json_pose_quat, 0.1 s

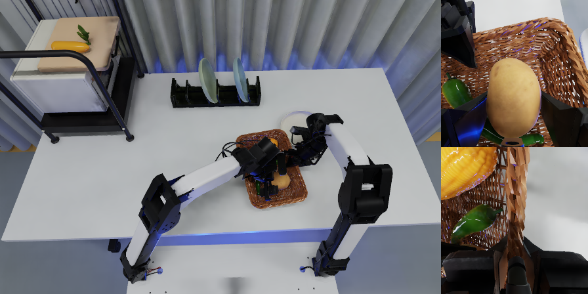R 324 -220 87, -8 43 -90, 13 -89 -44, 9. L 259 -158 102, 3 -54 -84, -100 3 -6, 61. Camera -102 19 947, 51 1 -86, -2 -100 -2
{"right": {"position": [0.324, -0.220, 0.087], "rotation": [0.226, -0.971, -0.071, 0.023], "gripper": 0.009}, "left": {"position": [0.259, -0.158, 0.102], "rotation": [0.180, 0.664, -0.693, 0.214], "gripper": 0.061}}

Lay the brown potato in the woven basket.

{"right": {"position": [0.323, -0.217, 0.088], "rotation": [0.236, -0.969, -0.070, 0.027], "gripper": 0.000}, "left": {"position": [0.256, -0.160, 0.098], "rotation": [0.186, 0.660, -0.697, 0.210], "gripper": 0.021}}
